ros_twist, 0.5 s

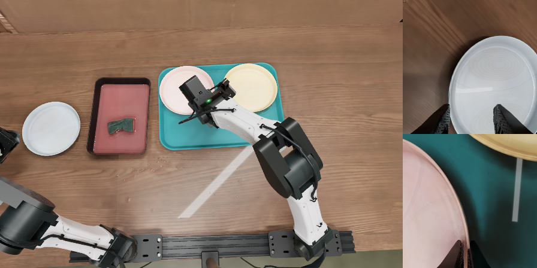R 431 13 28, 48 1 -88, -64 -68 -36, 6. L 307 579 105, 57 5 -82, 60 -70 38, 35. Camera 30 38 907, 33 -1 -94, -3 -100 0

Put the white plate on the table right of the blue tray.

right_twist: {linear: {x: -0.006, y: -0.056, z: 0.116}, angular: {x: 0.00, y: 0.01, z: 0.01}}
right_gripper: {position: 0.000}
left_twist: {linear: {x: 0.000, y: 0.000, z: 0.000}, angular: {x: 0.00, y: 0.00, z: 0.00}}
left_gripper: {position: 0.035}
